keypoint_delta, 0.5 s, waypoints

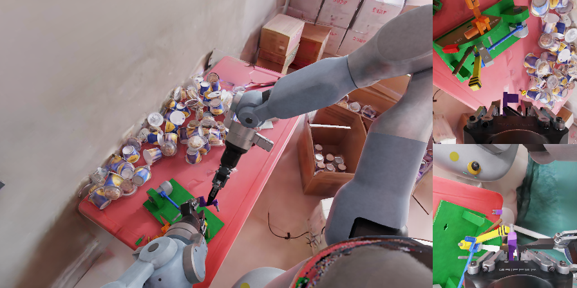R -20 671 295, -41 69 -60, -16 -70 -70, 14. L -47 655 276, 12 72 68, -33 -62 71, 35. Camera 906, 0 80 60, 100 0 0

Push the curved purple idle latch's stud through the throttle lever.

R502502499500492491504512511 L501504499500498503503504497
